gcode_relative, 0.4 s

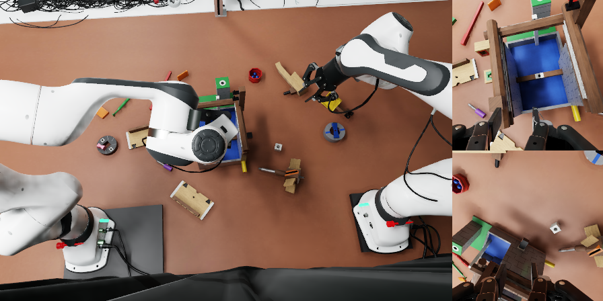R 351 -258 272, -4 50 -87, -83 -49 -25, 35. L 208 74 258, 39 6 -92, -11 -99 -10, 42. Camera -165 28 1171, 35 -1 -94, -6 -100 -1

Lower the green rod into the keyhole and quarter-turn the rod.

T1 G91 G1 X0.0 Y0.0 Z0.0 A0.0 B0.0 C0.0 S34.2
T2 G91 G1 X32.9 Y35.3 Z6.8 A0.6 B1.9 C-2.3 S42.3
